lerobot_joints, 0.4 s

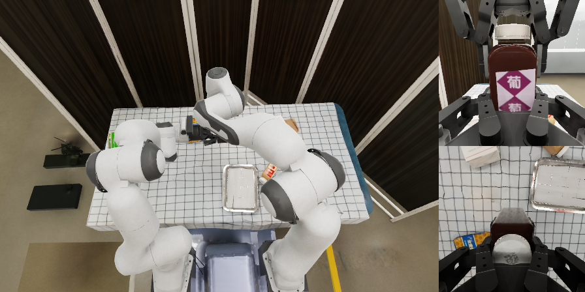R joints 47 7 -20 -110 2 116 69, 522 16 294, 0 0 -100, -100 -2 0, 46. L joints 17 23 -17 -126 -87 95 102, 522 6 250, 2 -100 1, -100 -2 0, 45. Camera -118 13 1253, 49 1 -87, -3 -100 -2
{"right_j1.pos": 46.8, "right_j2.pos": 6.8, "right_j3.pos": -20.5, "right_j4.pos": -109.9, "right_j5.pos": 2.3, "right_j6.pos": 116.1, "right_j7.pos": 69.5, "right_grip.pos": 54, "left_j1.pos": 17.1, "left_j2.pos": 23.0, "left_j3.pos": -16.7, "left_j4.pos": -125.5, "left_j5.pos": -86.6, "left_j6.pos": 95.0, "left_j7.pos": 102.4, "left_grip.pos": 54}

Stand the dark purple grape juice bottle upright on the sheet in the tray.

{"right_j1.pos": 46.6, "right_j2.pos": 6.4, "right_j3.pos": -20.4, "right_j4.pos": -110.2, "right_j5.pos": 2.5, "right_j6.pos": 116.3, "right_j7.pos": 69.1, "right_grip.pos": 7, "left_j1.pos": 17.3, "left_j2.pos": 23.0, "left_j3.pos": -16.7, "left_j4.pos": -125.7, "left_j5.pos": -86.4, "left_j6.pos": 94.9, "left_j7.pos": 102.6, "left_grip.pos": 100}
